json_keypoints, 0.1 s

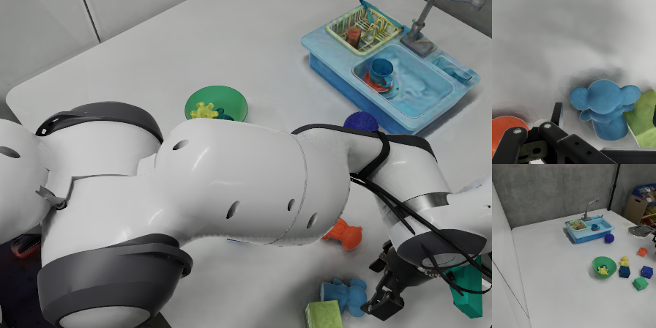R 570 -388 58, -28 15 -95, -89 -40 20, 88. Camera 251 -391 826, 37 40 -84, 74 -68 0
{"arm": {"points": [602.9, -405.9, 171.4, 617.7, -366.2, 46.8, 521.3, -409.9, 68.3]}}

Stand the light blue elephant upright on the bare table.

{"arm": {"points": [596.8, -402.6, 158.8, 611.8, -362.3, 34.4, 515.1, -405.3, 55.7]}}
